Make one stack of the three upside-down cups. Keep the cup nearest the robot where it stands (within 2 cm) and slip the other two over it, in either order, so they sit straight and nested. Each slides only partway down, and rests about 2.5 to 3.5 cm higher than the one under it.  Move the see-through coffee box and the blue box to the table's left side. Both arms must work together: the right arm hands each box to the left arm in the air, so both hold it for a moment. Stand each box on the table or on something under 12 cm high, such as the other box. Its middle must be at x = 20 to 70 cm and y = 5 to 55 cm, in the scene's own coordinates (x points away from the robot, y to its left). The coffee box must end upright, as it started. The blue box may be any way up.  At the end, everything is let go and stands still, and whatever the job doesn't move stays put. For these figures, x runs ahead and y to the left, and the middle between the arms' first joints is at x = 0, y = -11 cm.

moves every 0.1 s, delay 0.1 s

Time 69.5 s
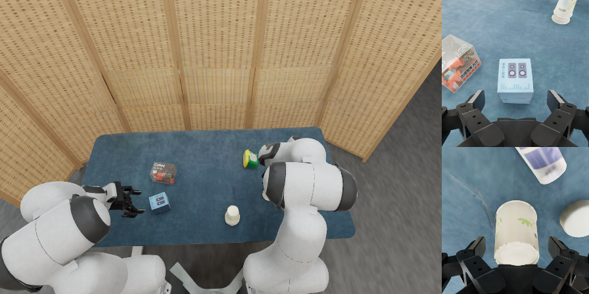C556 R567789376477594475573500432085e559643313 L415771355566571526537500407085e419635279

hold
hold
R500500500500500500460
R500500500500500500460
R500500500500500500460
R500500500500500500460
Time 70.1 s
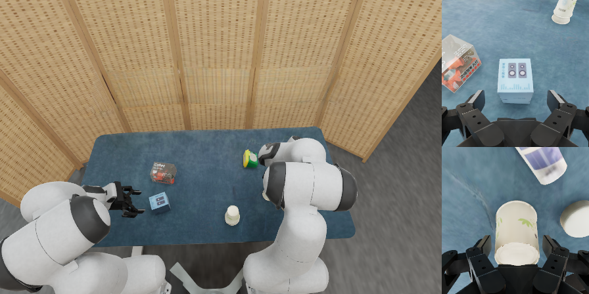C556 R567789376477594475573500432056e559643313 L415771355566571526537500407085e419635279

R500500500500500500460
R500500500500500500460
R500500500500500500460
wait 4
R496490495
R492480491
R484462484
R477444475
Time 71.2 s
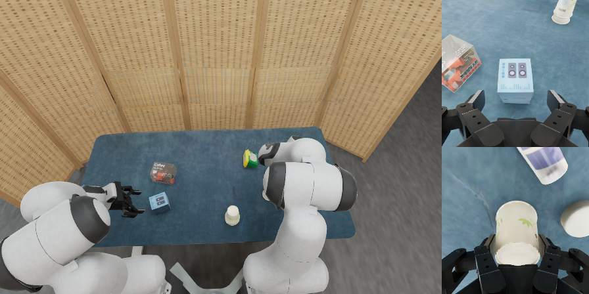C556 R566788376477594475574500432056e558643311 L415771355566571526537500407085e419635279

R467431466
R460425458
R452430452500501497490
R447437449500500496490
R445445448500500495490
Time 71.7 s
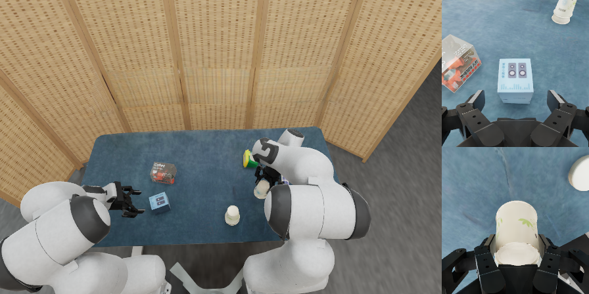C556 R551767369473593475573503432056e556636292 L415771355566571526537500407085e419635279

R445451449500500495490
R445462450501500495490
R444472450501501496490
R452493455501502497490
R461511459500502497490
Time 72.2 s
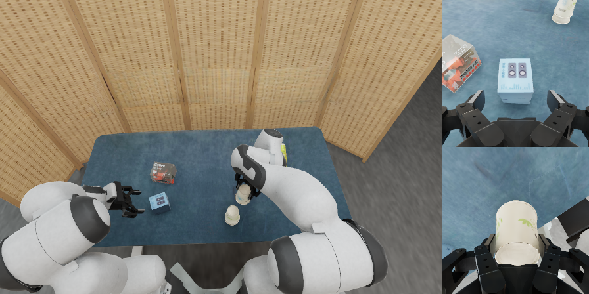C556 R526752355475593474575501433056e555634269 L415771355566571526537500407085e419635279

R476519468500503498490
R486521477501503498490
R496514486501503498490
R501507492501503498490
R503503495501503498490
